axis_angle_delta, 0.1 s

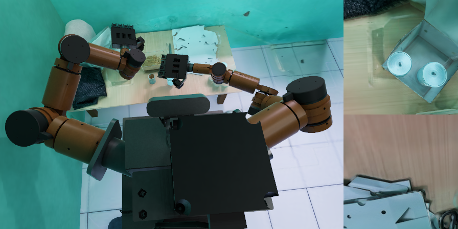R 435 0 79, 18 -7 -98, -76 -64 -9, 27, tips -90 -77 145, -101 -118 145, -62 -117 142, -37 -90 42, -19 -109 34. L 627 218 160, 7 6 -100, 77 64 9, 27, tips -92 77 145, -102 121 144, -62 118 142, -37 91 41, -19 109 33. Camera -281 27 1224, 39 -2 -92, -8 -100 -2

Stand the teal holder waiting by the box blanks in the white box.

right position: 0.0 0.0 -0.5; rotation: 0.29 -0.63 0.72 0.1; gripper: 2.5; thumb: 0.0 0.1 0.1; middle: 0.0 0.0 0.0; ring: 0.0 0.0 0.0; little: 0.0 0.0 0.0
left position: -0.3 0.6 -0.1; rotation: 0.00 0.78 -0.63 0.8; gripper: 2.5; thumb: 0.0 0.0 0.0; index: 0.0 0.1 0.0; middle: 0.0 0.0 0.0; ring: 0.0 0.0 0.0; little: 0.0 0.0 0.1
